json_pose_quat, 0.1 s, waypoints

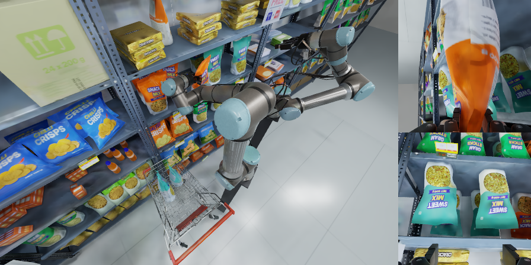R 131 -283 393, 87 -25 -42, 28 96 -1, 79. L 486 50 246, 6 -94 -33, 99 2 11, 30. Camera 5 788 844, 32 -50 -81, -84 -54 0
{"right": {"position": [0.131, -0.283, 0.393], "rotation": [0.531, 0.117, 0.836, -0.078], "gripper": 0.079}, "left": {"position": [0.486, 0.050, 0.246], "rotation": [0.443, 0.594, 0.560, -0.370], "gripper": 0.030}}

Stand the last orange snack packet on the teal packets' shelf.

{"right": {"position": [0.131, -0.284, 0.394], "rotation": [0.532, 0.118, 0.834, -0.080], "gripper": 0.080}, "left": {"position": [0.549, 0.034, 0.229], "rotation": [0.437, 0.601, 0.552, -0.377], "gripper": 0.000}}
